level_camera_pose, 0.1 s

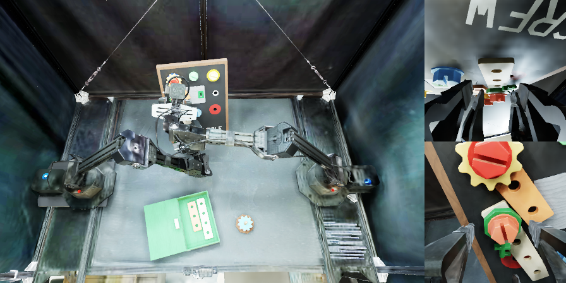R -137 741 539, -11 44 89, 98 21 2, 59. L -105 816 506, -31 -39 87, -95 21 -24, 49. Camera 962, 0 90 44, 100 0 0
R466685385489544589598521502059 L474704376469461587405521476049

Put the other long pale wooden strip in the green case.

R466686386489544589598521502059 L473706379469460586405521475050
